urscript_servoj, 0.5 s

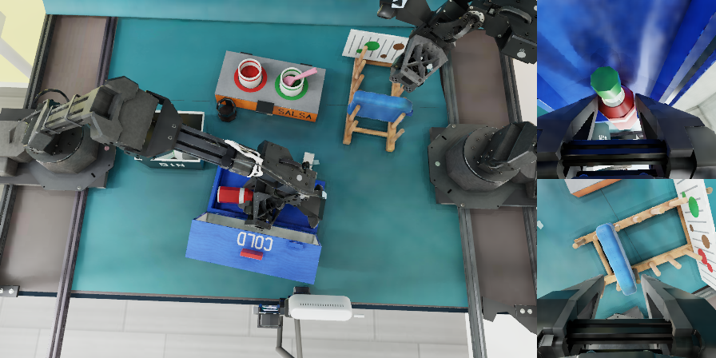R joints -31 -27 35 0 67 -1, 131 -239 204, 13 22 -97, 87 -50 0, 39. L joints -12 47 -25 -4 101 0, -98 55 26, 4 55 -84, -98 17 6, 35. Camera -277 6 836, 27 0 -96, 4 -100 1
servoj([-0.5465, -0.4705, 0.6061, 0.0041, 1.1774, -0.0113]) # right
rq_move(102) # right
servoj([-0.2026, 0.8225, -0.4352, -0.0725, 1.7626, -0.0071]) # left
rq_move(116) # left

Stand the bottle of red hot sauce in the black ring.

rq_move(99) # right
servoj([-0.1943, 0.7581, -0.4469, -0.0671, 1.8260, -0.0176]) # left
rq_move(177) # left
